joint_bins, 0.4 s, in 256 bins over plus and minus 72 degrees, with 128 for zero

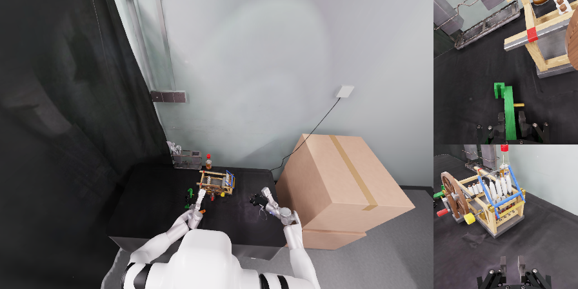R joints 5 49 -8 -91 31 18 42, 504 -259 127, 63 65 -42, 72 -70 0, 17. L joints -21 23 53 -91 -41 40 61, 517 169 24, 81 28 -51, 0 -88 -48, 22. Camera -54 -29 1213, 69 3 -73, 7 -100 3

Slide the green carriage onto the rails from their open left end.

128 128 128 128 128 128 128 62 127 128 128 131 128 127 126 72
